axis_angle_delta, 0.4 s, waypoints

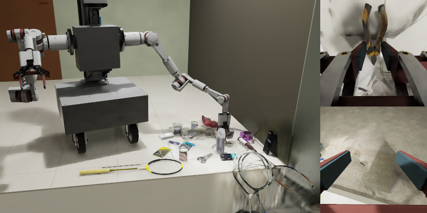R 723 -405 644, 77 -1 -64, -1 -100 1, 78. L 421 809 40, 0 0 -100, -30 -95 0, 29. Base. Camera 1967 -372 977, -86 38 -34, 40 92 0

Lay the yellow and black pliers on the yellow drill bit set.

right position: 0.0 0.0 0.0; rotation: -0.40 0.36 0.84 0.1
left position: 0.0 0.0 2.4; rotation: 0.96 -0.04 0.26 0.2; gripper: 1.0
base: 0.0 0.0 0.0
